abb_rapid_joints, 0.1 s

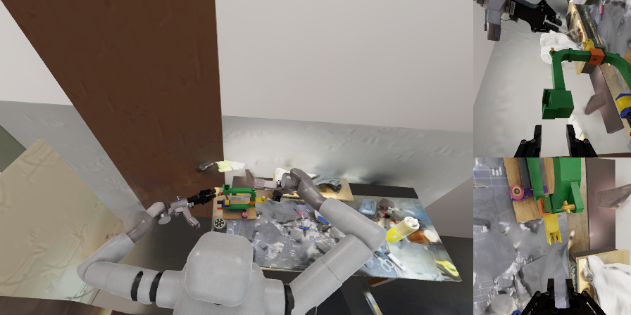R joints 131 44 -138 -97 49 31 47, 489 -215 217, 26 14 -95, 96 -7 26, 14. L joints -22 66 40 -109 24 -25 0, 451 104 251, 52 -85 -10, -14 3 -99, 32. Camera -102 -39 1193, 65 4 -76, 8 -100 2
T_ROB_R: MoveAbsJ [131.3,43.9,-138.0,-97.1,49.4,30.8,47.3], vmax, fine, tool0;
T_ROB_R: g_MoveTo 14.5;
T_ROB_L: MoveAbsJ [-22.1,66.3,39.9,-109.3,24.2,-25.3,0.2], vmax, fine, tool0;
T_ROB_L: g_MoveTo 31.5;

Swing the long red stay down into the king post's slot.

T_ROB_R: MoveAbsJ [135.5,49.2,-141.2,-106.7,48.8,35.1,39.4], vmax, fine, tool0;
T_ROB_R: g_MoveTo 13.9;
